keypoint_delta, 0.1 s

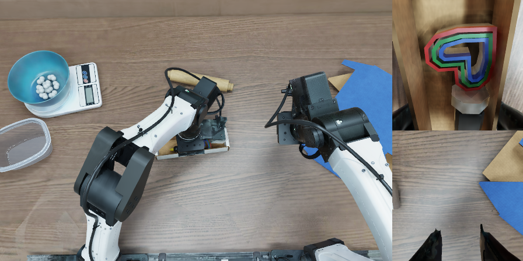R 211 707 279, -1 92 40, 100 0 3, 29. L -28 872 293, -1 100 -2, 13 -2 -99, 54. Camera 900, -1 93 36, 100 1 0

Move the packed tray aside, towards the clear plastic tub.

R500500500496500500505500500 L501479502502501509503498500
